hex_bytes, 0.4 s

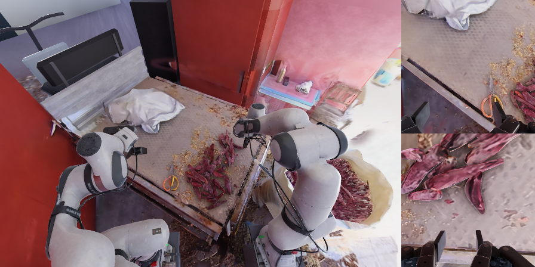R 304 979 698, 0 100 0, 45 0 89, 46. L -325 691 446, -4 87 49, 100 0 7, 89. Camera 1093, -1 78 63, 100 1 0

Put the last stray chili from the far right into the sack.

A428A39958008008007B2800800800800800800000
